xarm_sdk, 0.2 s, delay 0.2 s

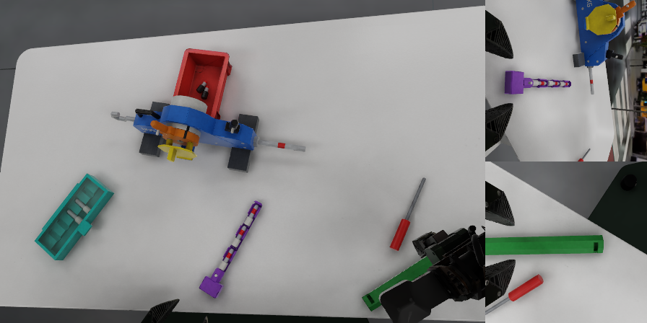R 324 -367 57, -3 5 -100, 83 55 0, 46. L 229 48 52, 81 -40 -43, -43 -90 1, 59. Camera 308 -204 862, 23 20 -95, 5 -98 -20
right.set_servo_cartesian([323.9, -367.1, 56.7, -180.0, -3.2, 123.5])
right.set_gripper_position(406)
left.set_servo_cartesian([228.6, 48.0, 51.7, 178.1, -64.5, -24.0])
left.set_gripper_position(529)

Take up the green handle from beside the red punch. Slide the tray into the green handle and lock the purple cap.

right.set_servo_cartesian([324.0, -367.1, 56.8, -180.0, -3.2, 123.5])
right.set_gripper_position(411)
left.set_servo_cartesian([226.0, 43.8, 29.5, 180.6, -65.0, -27.7])
left.set_gripper_position(534)
